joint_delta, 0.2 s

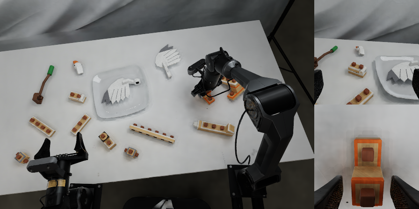R joints 12 116 -75 0 55 -17, 364 -220 41, 0 1 -100, 48 -88 -1, 55. L joints 9 -1 0 -1 16 -1, 180 306 193, 99 4 -16, 4 -100 4, 100. Camera -20 -13 840, 40 1 -92, -11 -99 -6

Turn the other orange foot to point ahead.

R498506503500493501501
